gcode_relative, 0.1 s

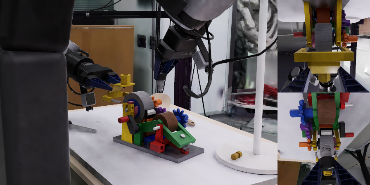R 296 -1 204, -13 47 -87, -96 -28 -1, 26. L 244 163 149, 28 -92 -27, 96 28 1, 50. Camera -261 -909 385, 47 86 -21, 88 -48 0

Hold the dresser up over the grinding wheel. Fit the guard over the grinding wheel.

T1 G91 G1 X0.0 Y0.0 Z0.0 A0.0 B0.0 C0.0 S0.0
T2 G91 G1 X0.2 Y-1.6 Z-1.4 A-0.2 B0.1 C0.0 S8.5
